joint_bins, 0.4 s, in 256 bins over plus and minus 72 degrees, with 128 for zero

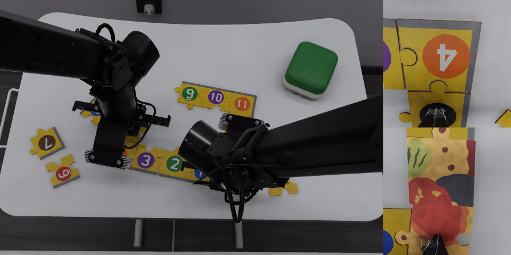R joints 57 111 47 -18 17 65, 213 -72 14, 28 -3 -96, -19 -98 -2, 0. L joints -31 120 66 -33 -2 161, 305 122 14, 1 -1 -100, 20 98 -1, 0. Camera -12 10 711, 42 -2 -91, 0 -100 2

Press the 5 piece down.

128 128 128 128 128 128 0 128 124 132 120 128 127 0
